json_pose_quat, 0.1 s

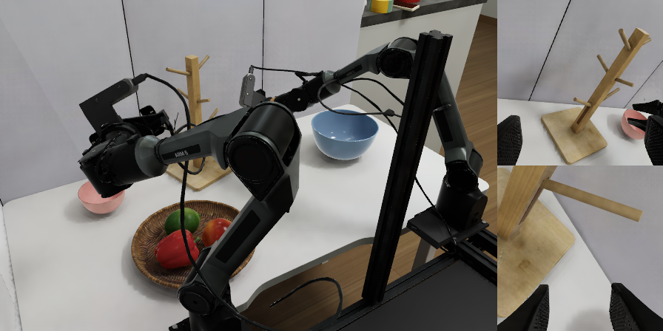R 504 -27 142, 72 41 -56, 69 -53 50, 38. L 310 312 328, 89 -41 -21, -30 -86 42, 78. Camera -439 485 733, 72 -41 -56, -50 -87 0
{"right": {"position": [0.504, -0.027, 0.142], "rotation": [0.030, 0.739, 0.484, 0.467], "gripper": 0.038}, "left": {"position": [0.310, 0.312, 0.328], "rotation": [0.268, 0.777, 0.002, 0.570], "gripper": 0.078}}

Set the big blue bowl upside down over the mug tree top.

{"right": {"position": [0.494, -0.081, 0.115], "rotation": [0.121, 0.690, 0.630, 0.336]}, "left": {"position": [0.310, 0.312, 0.327], "rotation": [0.268, 0.777, 0.003, 0.569]}}
